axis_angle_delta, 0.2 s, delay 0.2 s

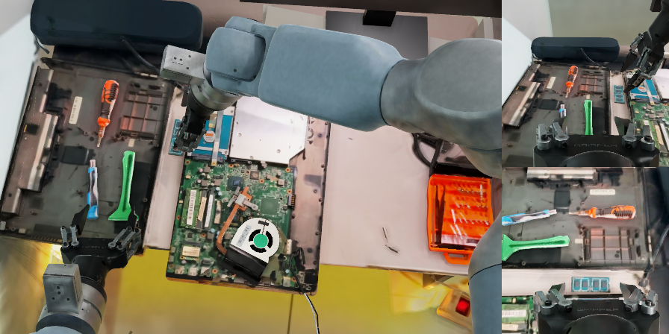R 542 94 50, 7 37 -93, 99 -17 0, 81. L 383 195 108, 81 -7 -58, -8 -100 0, 69. Camera 114 -13 1063, 33 -1 -94, -4 -100 0

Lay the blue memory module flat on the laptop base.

right position: -0.1 0.6 -0.7; rotation: 0.32 0.86 0.40 0.2; gripper: 8.1
left rotation: -0.03 -0.90 -0.43 0.1; gripper: 7.0
